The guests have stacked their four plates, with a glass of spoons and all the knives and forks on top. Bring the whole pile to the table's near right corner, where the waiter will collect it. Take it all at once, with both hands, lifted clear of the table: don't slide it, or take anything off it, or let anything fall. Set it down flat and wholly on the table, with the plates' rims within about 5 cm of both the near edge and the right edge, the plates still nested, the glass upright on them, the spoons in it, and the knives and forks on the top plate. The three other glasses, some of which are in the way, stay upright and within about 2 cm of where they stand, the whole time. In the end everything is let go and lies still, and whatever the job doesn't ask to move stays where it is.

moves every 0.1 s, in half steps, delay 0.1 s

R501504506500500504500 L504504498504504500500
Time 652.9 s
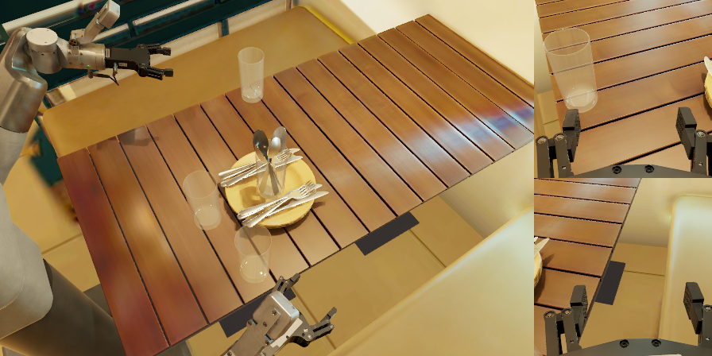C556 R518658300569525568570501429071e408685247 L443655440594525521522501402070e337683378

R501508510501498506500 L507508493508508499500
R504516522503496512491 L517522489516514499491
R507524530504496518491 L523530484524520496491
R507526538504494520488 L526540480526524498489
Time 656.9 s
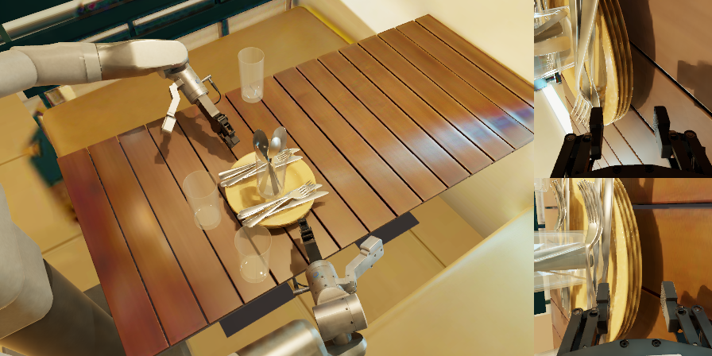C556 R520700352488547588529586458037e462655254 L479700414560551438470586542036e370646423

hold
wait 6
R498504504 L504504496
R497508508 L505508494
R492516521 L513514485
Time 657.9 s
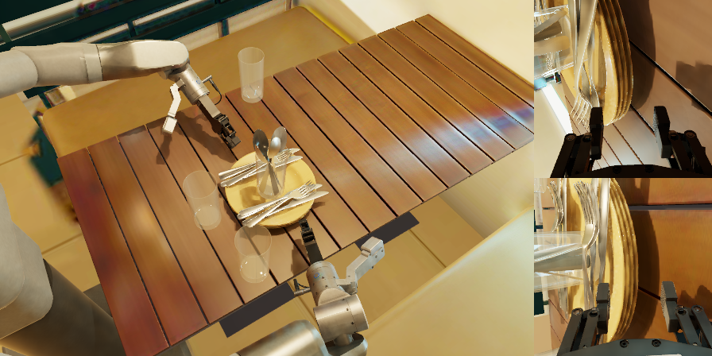C556 R521700352489547587529586458037e462654254 L480700413560551438471586542036e371646423

R489522531 L520520480
R487520537e508494521 L524520474e530492493
R487516539e510490521 L524518476e530488493
R489512533 L520514478
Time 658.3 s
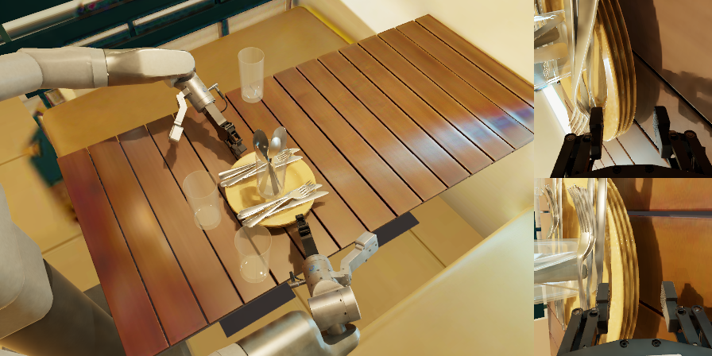C556 R519704357489547588529586458037e463655257 L484704409560550438471586541036e375646421

R487508533 L520508476
R489502531 L518504478
R488500529 L516502481
R492498521 L513500485
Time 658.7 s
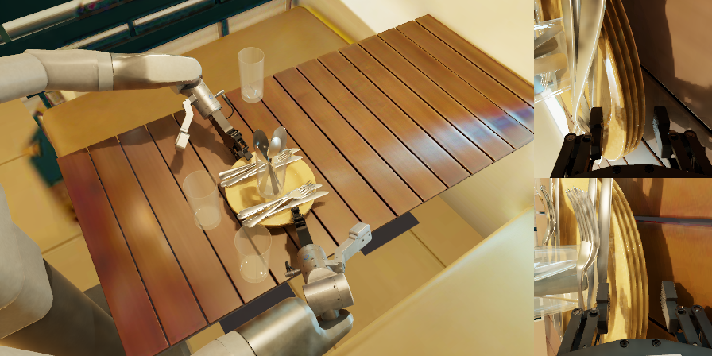C556 R517706363489548587530585457037e463654261 L488706405560551438470586542036e378646420

R493496517 L511498487e510488501
R495500510502500500493e506490501 L505500494500500500493e508486503
R497502506502498500493e508488499 L498504500500502500493
R500508496498498500487 L498504502498500500487
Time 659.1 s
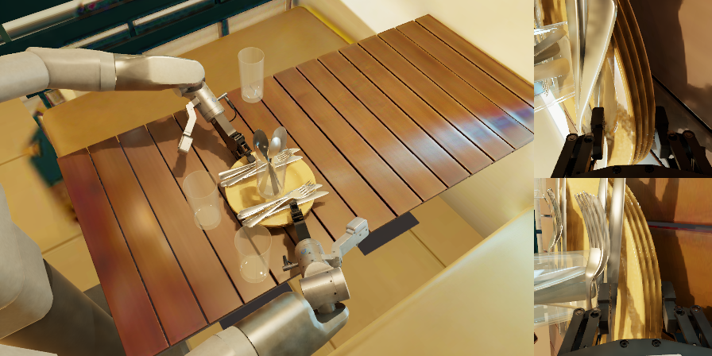C556 R516705366489546588529586458034e463654262 L489706403560551438471586542033e380645420

R502506498498500500490 L498504502500500500491
R498504500500500500472 L498500500500500500472
R498502502500500500476 L500498500498500500476
R498496502502500500478 L500494500498500498478e502486506
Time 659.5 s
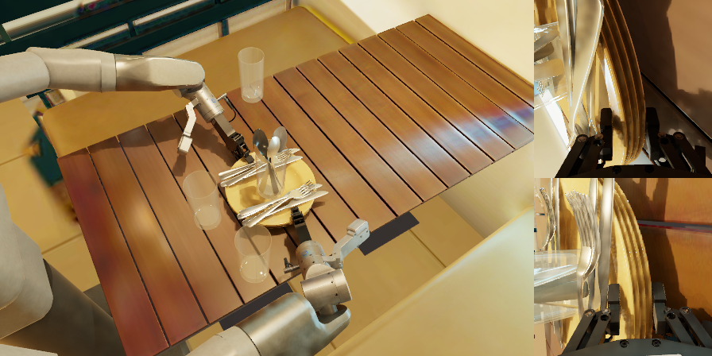C556 R517706365489548587529585457022e464653262 L489707404560551438470586542022e380644420

R498494502502500500479e508488495 L500492500500500498478e501484508
R498486502500500500479e507486491 L500484500502502500478
R498478502 L500474498
R500466504 L504464500
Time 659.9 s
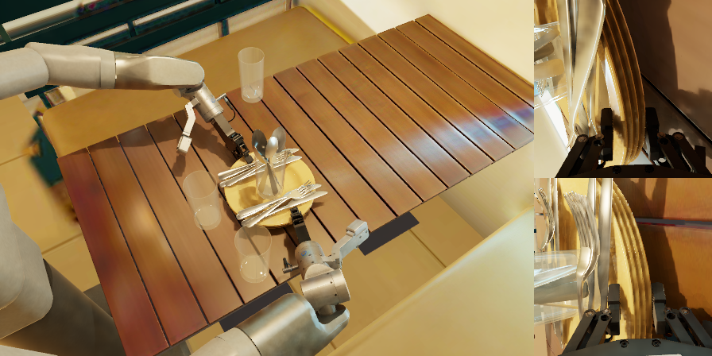C556 R516706365488548587529585456022e465652260 L488707403559552438470585543022e380643421

R504458506 L508456501
R504458506 L508456501
R504462506 L508460501
R504470506 L508470501
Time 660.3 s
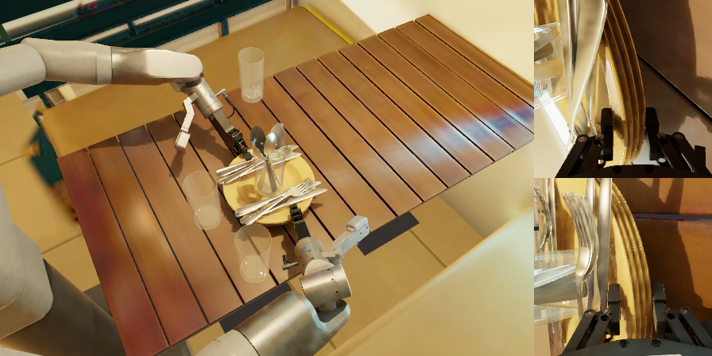C556 R516703364488549586529585456022e465651258 L488703403559553438469585543022e379641422

R504478506e508486499 L508476501e501484506
R504482506e508488499 L506480501e501486506
R504482506 L506482501
R504484506 L506484501
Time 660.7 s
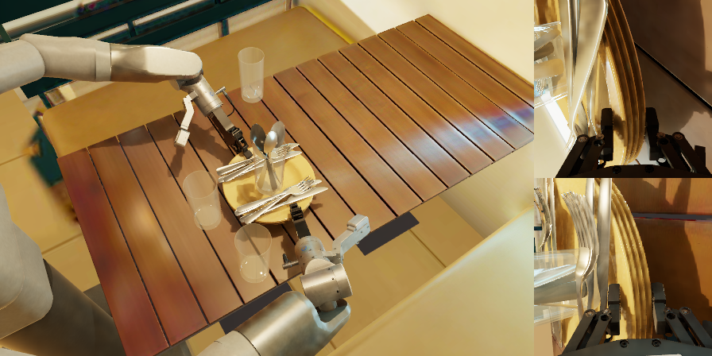C556 R516701364488549586529585456022e465650258 L488701403559552438469585543022e379639423

R504484506 L506484499
R504484506 L506484499
R504484506 L506484501
R504484506 L506484501
R504484506 L506484499
R504484506 L506484499
R504486506 L506484501
R504488506 L506486499
R502490504 L506486499
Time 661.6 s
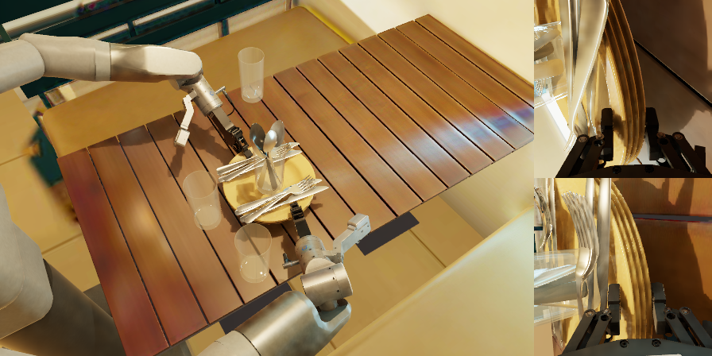C556 R516701365488549587530585456022e466650257 L488701404559552438470585543021e378639423

R502492504 L506486499
R502492504 L506488499
R502492504 L506488499
R502492504 L504488500
R502492504 L504488500
R500494504 L504488500
R500496502 L504490500
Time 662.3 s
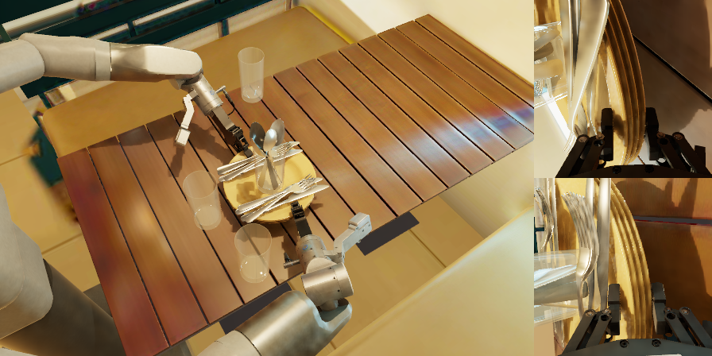C556 R516700365489548587530585457022e466650258 L489701404559552438470585543021e379639423

L504492500
L502492498
L502492498
L502492498
L504494498
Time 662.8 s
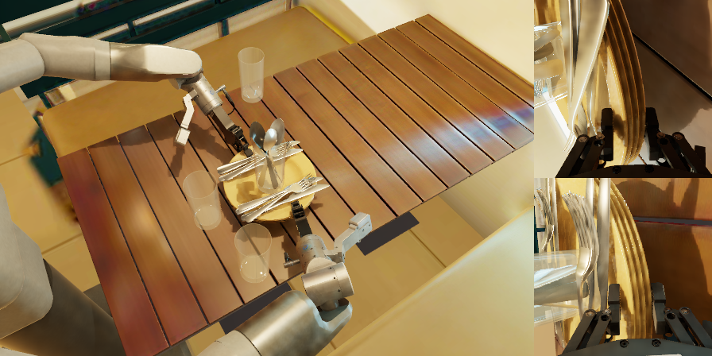C556 R517700365489548587530585457022e466650258 L489700404559552438470585543021e378639423

L504494498
L502494500
L502494500
L502494498
L502494498
L504494498
R500494500 L504488498
R500488500 L504482498
R502474500 L508468497
R506462499 L512456497
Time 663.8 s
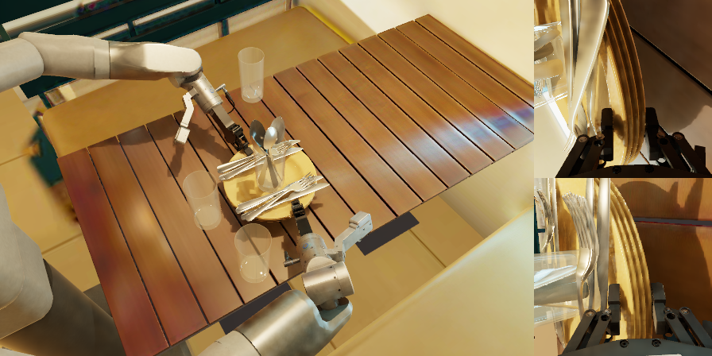C556 R517698365489548587529585457022e466649257 L489699404559552438470585543021e378638424

R512444499 L518438496
R516432497 L524426496498502498490
R519416492e517460485 L525410490e511456509
R521408486e519454484 L525402484e505452512
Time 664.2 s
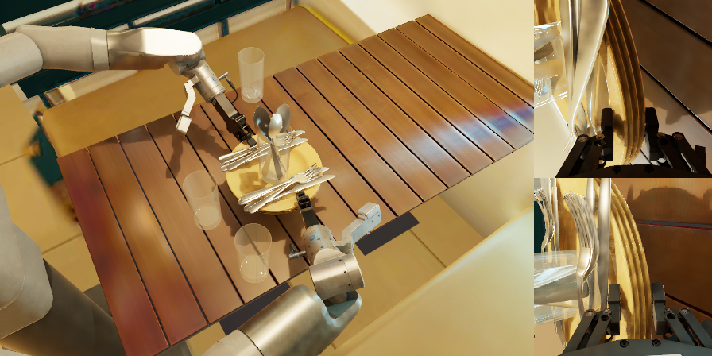C556 R519687364489548587529586457022e467645256 L491688403559552438469585542021e378634425

R510414473500494498490 L507406467502496496490
R497422464500490498490 L490414453502492496490
R482444457500488500490 L471436444500492498490
R476460458500488500490 L465452445500492498490
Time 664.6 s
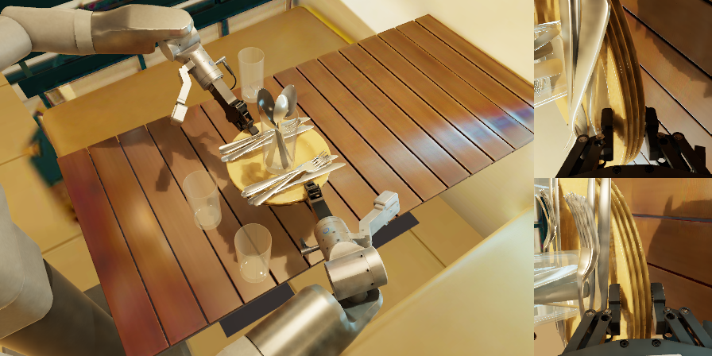C556 R521670358486547587531586459021e470638251 L492671397562551441468586541021e373626429

R475478464498490500490e501472464 L466468451500492498490
R473482462498492500490e496470456 L464474449500494498490
R468486455500492500490 L459476443500494498490
R468488457500492500490 L463478445500496498490
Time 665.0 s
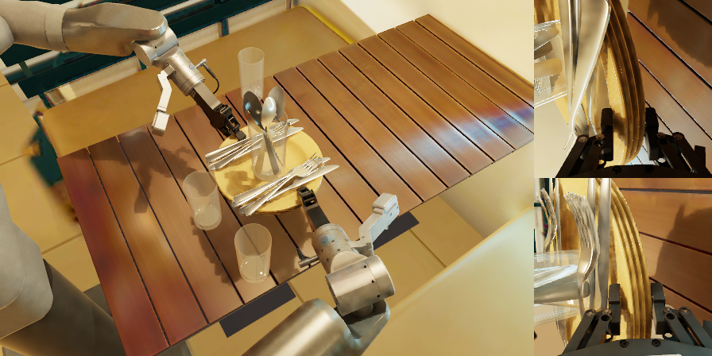C556 R516664351480547586533586461021e469633243 L485665387566551445466586539021e363624432

R466494457500492500490 L461484445498496500490
R462496451498494500490 L457486441
R462500455498494502490e484474449 L459488445500498498490e470512501
R458502453e479470446 L457490445e470514501
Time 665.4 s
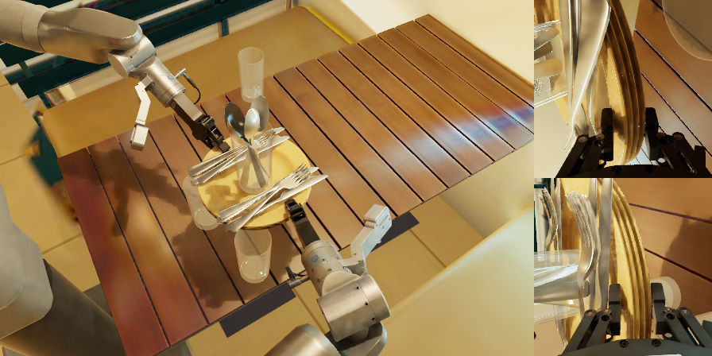C556 R509661341476547585535586463021e465630232 L476663376568552448464585538021e355623433

R455500448 L455490442
R458500451 L459490445498500498490
R456504452 L460492449
R451506448 L455494448500504500490
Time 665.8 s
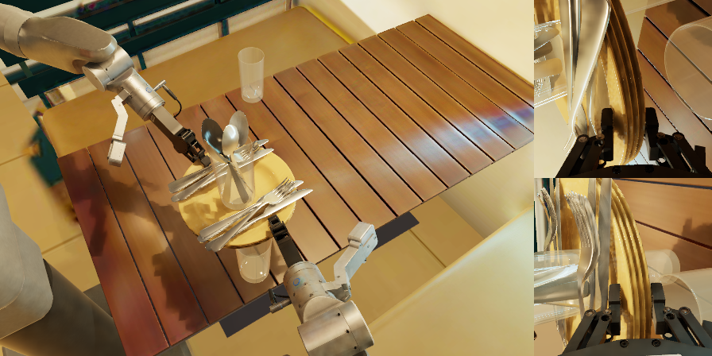C556 R502660332476547585536586463021e461626222 L468662367569551448464586537021e350624433

R454506452498500502490 L460494451
R452508452498504500490e453470446 L462498455500508498490
R446508450498508500490e443466441 L460500455500510498490
R450508452498506502490 L462500457498510500490
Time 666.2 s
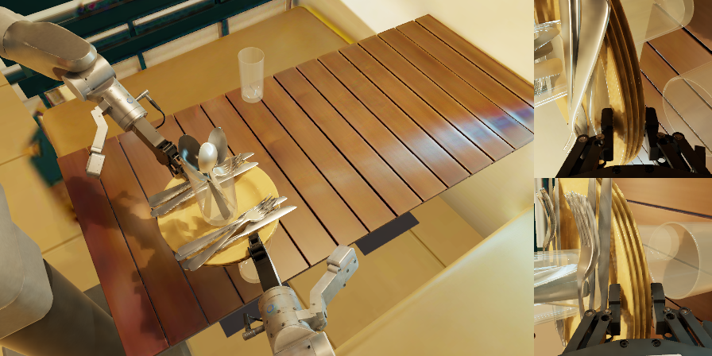C556 R493660323479547586535585462021e452621212 L461661358567551446465586538021e347624433

R448510454500508502490 L465500461498510500490
R444512453500512502490 L463504461500512500490
R444514457498510504490 L465504465500512498490e488512497
R444516461498510504490 L465506469500514498490e488514497
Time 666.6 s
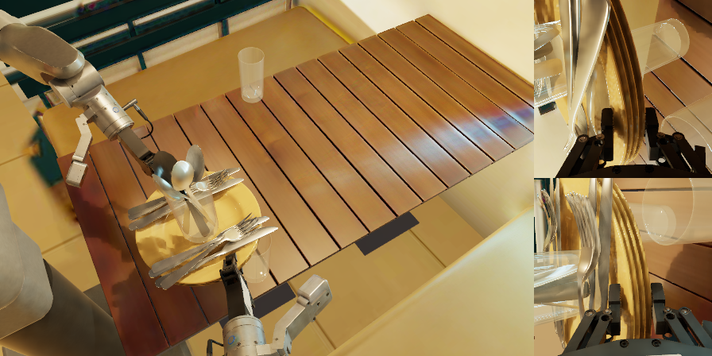C556 R484661314485547587533585459021e439615201 L454662352563551442468585541021e345624433

R438518457498512504490 L463508469498516500490
R442518461498512502490 L467508469498516500490
R441524465498514502490 L468516473498516498490
R437530465498514504490 L466522475498516498490
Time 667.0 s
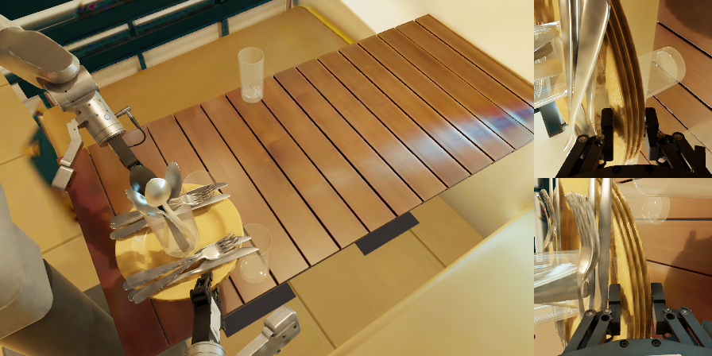C556 R474663307494547588529585457021e425607196 L447664347557551436472586544021e343626433

R439530467498512504490 L466522475498516502490
R444542479498512504490 L471532484498514500490
R445556487500512504490 L471546490498514500490
R449554488499508506490e488474505 L471546492498512502490
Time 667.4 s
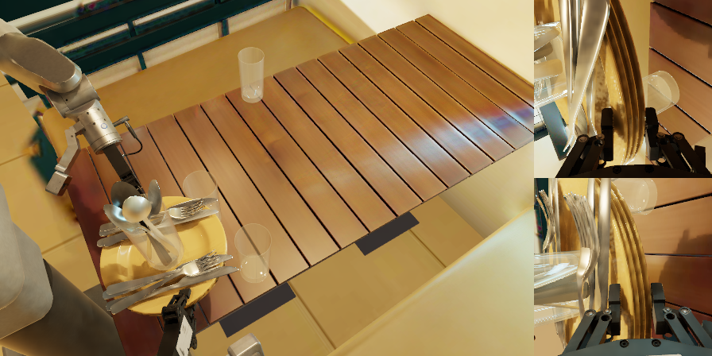C556 R463670301504547588524585454021e414600194 L441671344550551430478585547021e341627432

R460560497499506506490e514486505 L480552498498510502490
R466570505498506504490 L484562505498508500490
R468568507 L484562505498506502490
R474568506498502504490 L488562505496506502490
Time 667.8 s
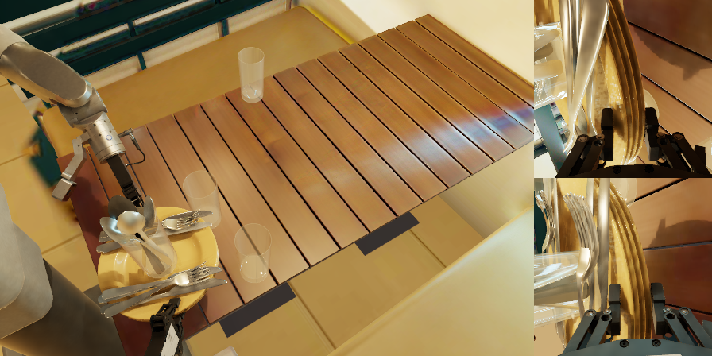C556 R458680302508547588521585453021e416599195 L438681346547551428480585548021e340629432

R481576510 L495568506
R481568508500502504490 L494560502e503532492
R482562505 L494554501498504502490e503532492
R484556503 L496548500
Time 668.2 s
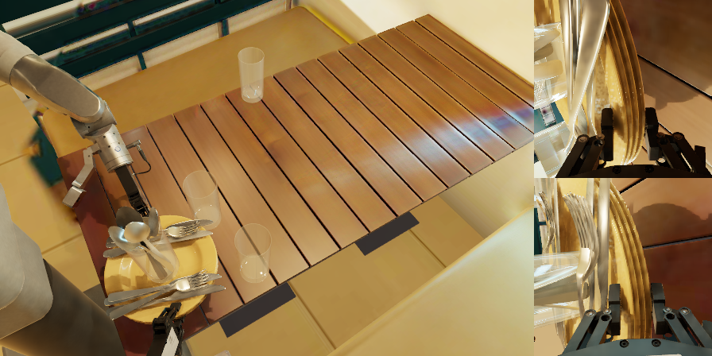C556 R457692304510547588520586452021e425605196 L438693348545551427481585548021e341633431

R484548503 L496542498
R486542501 L498534496
R488536499 L498528494
R488532499 L498524494
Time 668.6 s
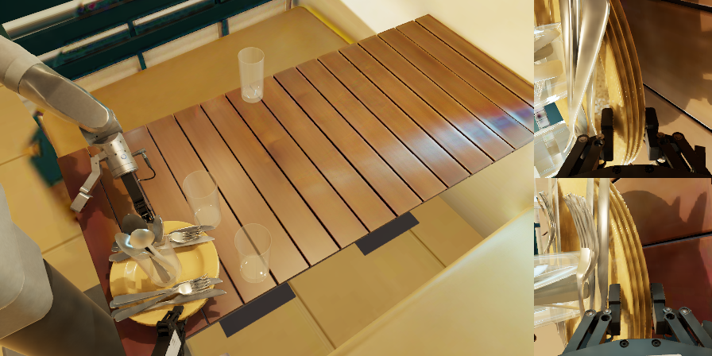C556 R457701305510547588519586452021e431609197 L437701349544551426481585548021e342637430

R486522499 L498516494
R486520499 L498512494
R488518497 L498512494
R488520497 L497512492
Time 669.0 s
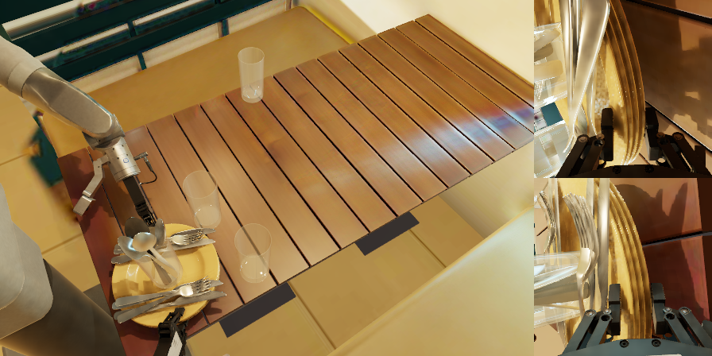C556 R456704305510547588519586452021e433612198 L437705349544551426481585548021e343638429

R488516497 L499510492
R488518499 L499510494
R488518499 L499510494
R486516497 L498508494
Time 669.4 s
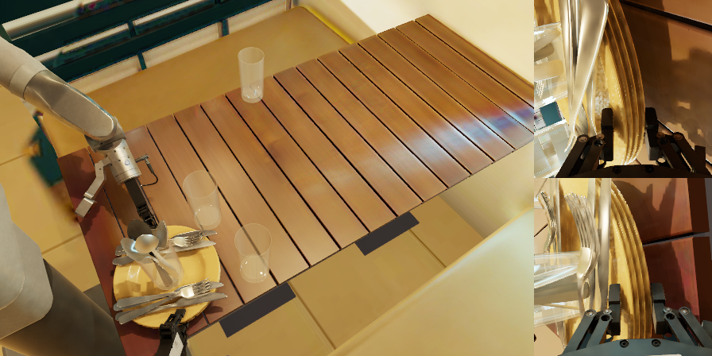C556 R457706305510546588519586453021e434613199 L438707349544551426481586548021e343639429

R486512497 L495508492
R486512497 L495506492
R486512497 L495506492
R484512497 L495506492
R484512497 L495506492
R486512497 L495506492
R486512497 L495506492
R484512497 L495506492
R484512497 L495506492
R486512497 L495506492
R486512497 L495506492
R484512497 L495506492
R484512497 L495506492
R486510497496498502514 L495506492500502500514
R486510497496498502508 L495504492500502500507
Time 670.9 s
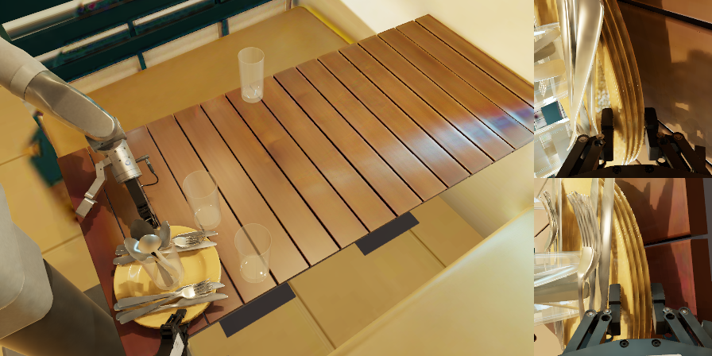C556 R457706305511546588519586453021e435613199 L438707349544550426481586547021e343639429

R484506497496498502512 L495502492500502502511
R489508491496498502505 L494502499500500502505
R491508485 L492502505
R494508480 L489504509
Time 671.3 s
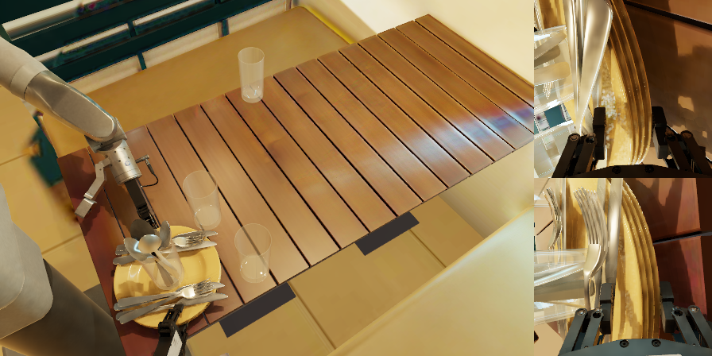C556 R456705306510546588519586453033e434613199 L438706349544550425482586547032e343639429

R497506468 L484502519
R501504460 L480498528
R506498449494500502509 L477490538502500502509
R506496447494500502509 L477486538502500502509
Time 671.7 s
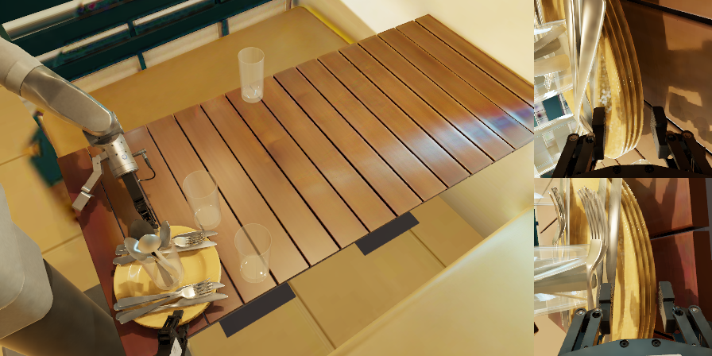C556 R457703301509545589519587454035e431610198 L435704353544550425482587547034e340637430

R504498453496500500506 L481488532502500502506
R504496453496500500515 L480486530502500502515
R504490450494500501515 L477480534500500502514
R504494453494500501524 L481484532500500500523
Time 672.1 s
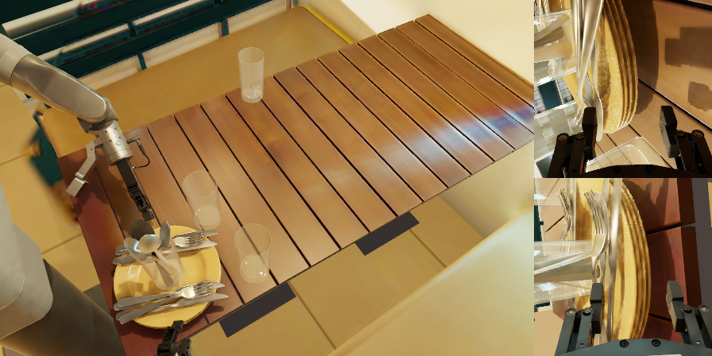C556 R459699294510545589519587454050e426605196 L432700360544550425482586547049e335632430

R501500464494500502516 L486492525502500500516
R496508476494498502510 L489502511502500502510
R495512484 L494506502
R493514489 L494506499
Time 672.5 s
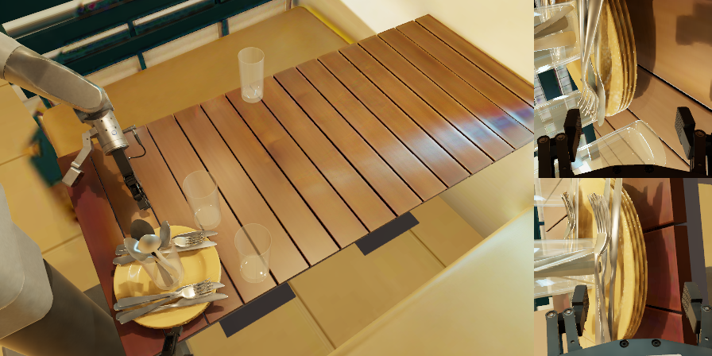C556 R460696290510545589519587454069e423602196 L430697364544550426482586547069e332629430

R493516489 L494508501
R493516489 L496508500
R491514489 L496508500
R491514489 L496508500
R491514489 L496508500
R491514489 L496508500
R491514489 L496506500
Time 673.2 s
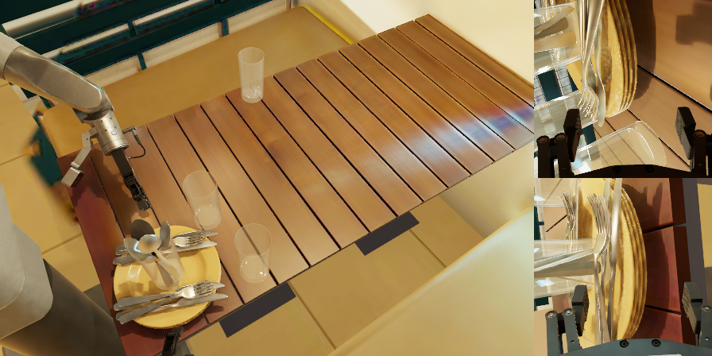C556 R460696290510545589519587454069e423602196 L430697363544550426482586547069e332629430

R491514489 L496506500
R493512491 L496504500
R496510494 L498504500
R498506496
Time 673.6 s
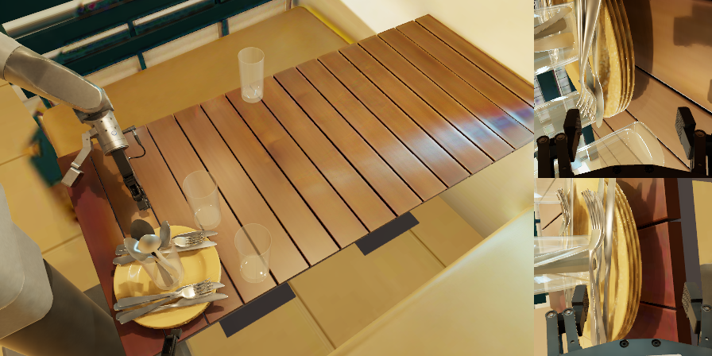C556 R460698288509547588519586452069e423602196 L430698364544550426482586548069e332629430

hold
hold
hold
hold
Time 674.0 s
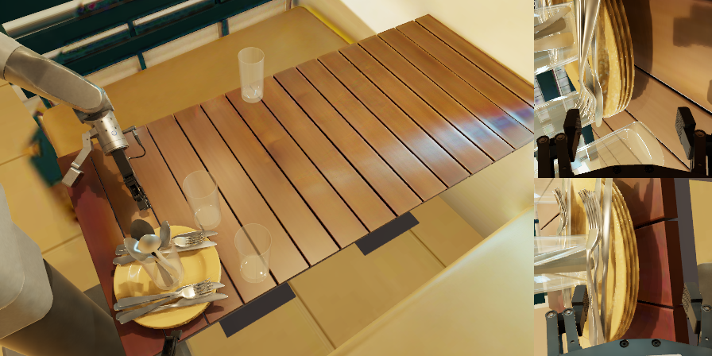C556 R460698288509547588519586452069e423602196 L430698364544550426481586548069e332629430

hold
hold
hold
hold
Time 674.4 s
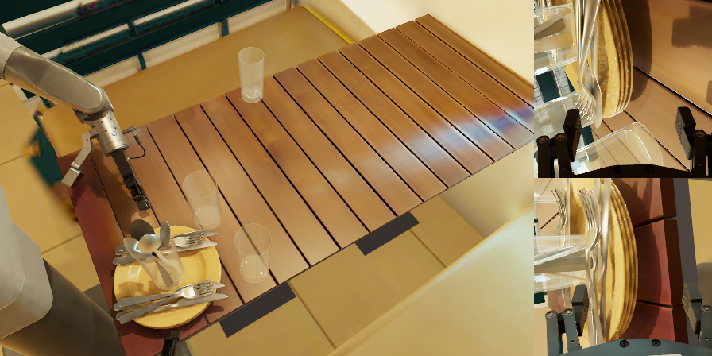C556 R459698288509547588519586452069e423602196 L430698364544551426481586548069e332629430

hold
hold
hold
hold
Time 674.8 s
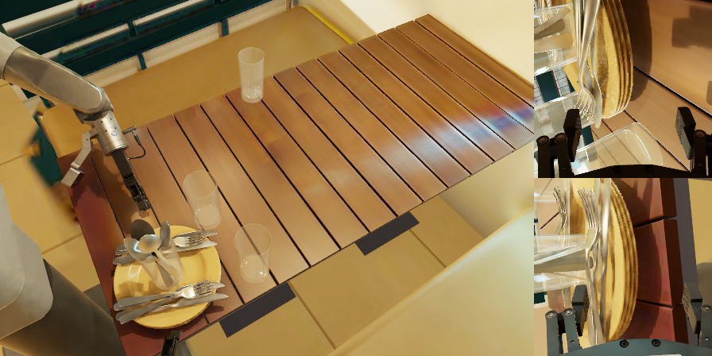C556 R459698288509547588519586452069e423602196 L430698364544551426481586548069e332629430

done
